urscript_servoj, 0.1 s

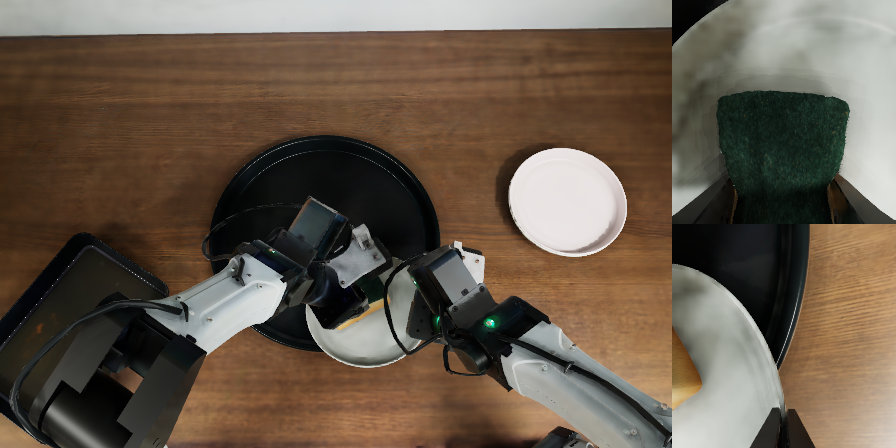R joints 34 73 34 -30 7 46, 226 -118 52, 35 10 -93, -20 -96 -18, 3. L joints -35 100 51 -18 23 19, 254 -10 34, 4 -52 -85, -84 -49 25, 44. Camera 24 27 901, 37 -1 -93, -2 -100 1
servoj([0.5852, 1.2805, 0.5860, -0.5261, 0.1189, 0.8004]) # right
rq_move(246) # right
servoj([-0.6073, 1.7503, 0.8826, -0.3227, 0.4090, 0.3235]) # left
rq_move(135) # left

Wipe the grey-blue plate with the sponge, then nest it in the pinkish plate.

rq_move(255) # right
servoj([-0.6541, 1.7950, 0.9101, -0.3273, 0.3763, 0.2765]) # left
rq_move(141) # left
